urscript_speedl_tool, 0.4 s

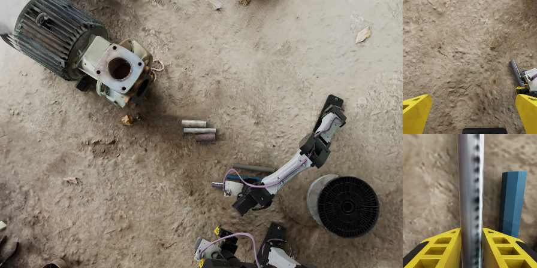R 173 1380 -112, -20 98 5, 11 -3 99, 22. L 32 1093 -282, -43 88 20, 45 1 89, 94. Camera 1404, 0 100 9, 100 0 0

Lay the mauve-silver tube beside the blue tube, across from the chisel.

speedl(in_tool([0.000, 0.001, 0.001, -0.01, 0.00, 0.00]), a=5) # right
rq_move(255) # right
speedl(in_tool([0.000, 0.000, 0.000, 0.00, 0.00, 0.00]), a=5) # left
rq_move(0) # left
